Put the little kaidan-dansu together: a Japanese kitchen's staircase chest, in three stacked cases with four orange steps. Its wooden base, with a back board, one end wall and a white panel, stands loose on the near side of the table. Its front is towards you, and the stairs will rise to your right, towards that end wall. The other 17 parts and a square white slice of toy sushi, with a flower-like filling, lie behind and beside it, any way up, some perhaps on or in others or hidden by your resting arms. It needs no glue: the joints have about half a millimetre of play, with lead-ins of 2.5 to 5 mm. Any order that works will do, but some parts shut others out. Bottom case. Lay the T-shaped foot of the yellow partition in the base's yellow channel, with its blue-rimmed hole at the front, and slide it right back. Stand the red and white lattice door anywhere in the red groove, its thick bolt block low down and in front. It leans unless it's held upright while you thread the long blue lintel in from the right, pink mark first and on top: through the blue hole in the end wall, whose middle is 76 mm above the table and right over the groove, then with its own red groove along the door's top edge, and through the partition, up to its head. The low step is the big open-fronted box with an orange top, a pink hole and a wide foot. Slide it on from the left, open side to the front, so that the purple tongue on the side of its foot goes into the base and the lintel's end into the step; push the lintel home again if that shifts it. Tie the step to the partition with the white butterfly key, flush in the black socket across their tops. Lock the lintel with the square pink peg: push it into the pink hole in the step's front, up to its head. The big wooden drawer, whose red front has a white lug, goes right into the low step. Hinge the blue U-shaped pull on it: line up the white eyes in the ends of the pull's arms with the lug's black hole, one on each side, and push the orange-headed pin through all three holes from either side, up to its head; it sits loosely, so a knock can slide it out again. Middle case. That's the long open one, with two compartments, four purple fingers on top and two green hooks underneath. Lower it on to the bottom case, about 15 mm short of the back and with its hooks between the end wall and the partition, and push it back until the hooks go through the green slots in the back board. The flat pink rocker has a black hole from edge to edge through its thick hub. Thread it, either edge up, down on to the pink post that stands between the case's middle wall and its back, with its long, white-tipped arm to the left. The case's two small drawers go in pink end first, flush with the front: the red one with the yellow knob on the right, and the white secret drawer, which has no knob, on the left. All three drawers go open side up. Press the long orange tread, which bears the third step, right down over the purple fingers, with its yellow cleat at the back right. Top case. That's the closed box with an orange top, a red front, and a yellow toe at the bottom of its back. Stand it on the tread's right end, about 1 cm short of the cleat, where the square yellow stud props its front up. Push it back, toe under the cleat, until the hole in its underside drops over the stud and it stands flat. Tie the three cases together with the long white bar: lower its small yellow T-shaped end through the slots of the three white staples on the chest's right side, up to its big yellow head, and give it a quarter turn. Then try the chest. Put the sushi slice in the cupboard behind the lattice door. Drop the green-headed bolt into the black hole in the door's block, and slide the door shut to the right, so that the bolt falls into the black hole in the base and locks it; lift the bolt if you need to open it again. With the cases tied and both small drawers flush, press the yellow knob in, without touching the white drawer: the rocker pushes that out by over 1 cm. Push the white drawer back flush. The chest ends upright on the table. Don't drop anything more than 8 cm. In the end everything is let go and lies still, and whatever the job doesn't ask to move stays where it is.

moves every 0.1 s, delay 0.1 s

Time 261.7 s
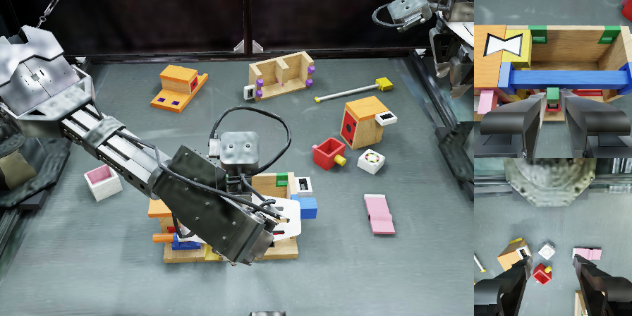C544 R583597388498600500497500400049 L499627347500572570400501499011

L499516501
L499513501
L498511500
L499511501
L499511501
